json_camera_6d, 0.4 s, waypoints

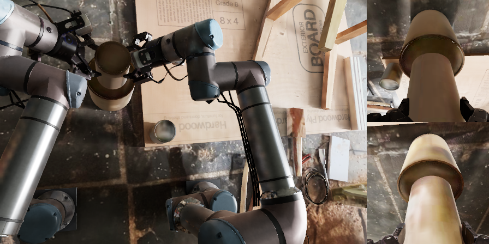R -181 -183 803, -82 10 56, 3 99 -14, 82. L -257 -183 778, 41 11 91, -4 -99 14, 77. Camera 1118, 27 -14 -95
{"right": {"position": [-0.181, -0.183, 0.803], "rotation": [0.571, 0.102, 0.815, 0.028, 0.989, -0.144], "gripper": 0.082}, "left": {"position": [-0.257, -0.183, 0.778], "rotation": [-0.913, 0.092, 0.398, -0.041, -0.990, 0.136], "gripper": 0.077}}

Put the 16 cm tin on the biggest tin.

{"right": {"position": [-0.182, -0.180, 0.805], "rotation": [0.564, 0.098, 0.820, 0.030, 0.990, -0.138], "gripper": 0.043}, "left": {"position": [-0.256, -0.181, 0.782], "rotation": [-0.911, 0.087, 0.403, -0.035, -0.990, 0.134], "gripper": 0.037}}
